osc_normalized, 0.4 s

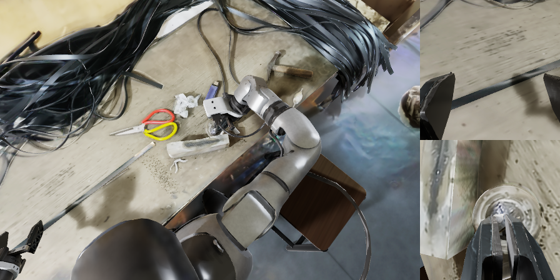R 219 -260 26, 6 57 -82, 90 -38 -20, 7. L 290 276 116, 71 -34 -62, -36 -93 9, 80. Camera 49 -93 711, 22 -18 -96, -63 -77 0

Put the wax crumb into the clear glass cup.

[-0.003, -0.006, -0.011, -0.002, 0.000, 0.001, 1.00, 0.000, 0.000, 0.000, 0.000, 0.000, 0.000, -1.00]
